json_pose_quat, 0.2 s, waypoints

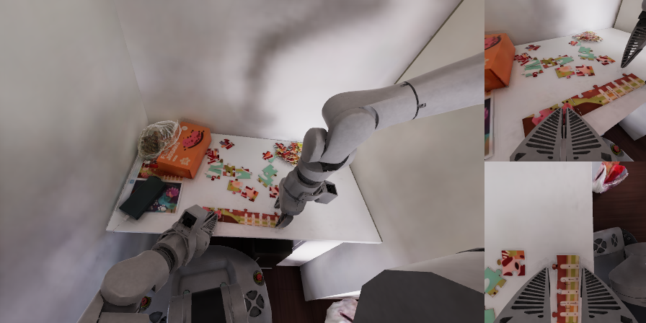R 269 -245 36, 1 0 -100, -97 25 -1, 58. L 302 -35 18, 59 -50 -64, -65 -76 0, 5. Base. Head -14 52. Camera 53 9 625, 59 -23 -77, -19 -97 15
{"right": {"position": [0.269, -0.245, 0.036], "rotation": [0.004, -0.614, 0.790, -0.001], "gripper": 0.058}, "left": {"position": [0.302, -0.035, 0.018], "rotation": [0.145, 0.849, -0.315, 0.399], "gripper": 0.005}, "base": [0.000, 0.000, 0.000], "head": [-0.242, 0.905]}

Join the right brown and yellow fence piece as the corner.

{"right": {"position": [0.260, -0.239, 0.036], "rotation": [0.000, -0.613, 0.790, -0.001], "gripper": 0.059}, "left": {"position": [0.303, -0.034, 0.018], "rotation": [0.147, 0.849, -0.316, 0.398]}, "head": [-0.242, 0.900]}
